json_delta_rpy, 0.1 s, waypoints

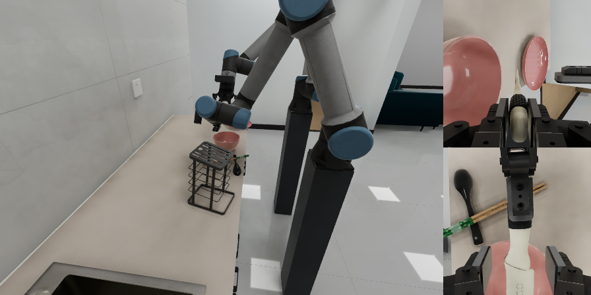R 467 113 605, 7 48 -88, 99 -12 1, 42. L 476 176 582, -4 -86 -51, -6 -50 86, 15. Camera 328 1123 952, 13 -87 -48, -99 -14 0

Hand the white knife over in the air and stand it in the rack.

{"right": {"position": {"x": -76.3, "y": -31.4, "z": -30.0}, "rotation": {"roll": -21.8, "pitch": -1.7, "yaw": 18.0}, "grip": 0.49}, "left": {"position": {"x": 2.7, "y": 50.9, "z": 30.0}, "rotation": {"roll": -0.5, "pitch": -0.6, "yaw": 0.4}, "grip": 0.07}}
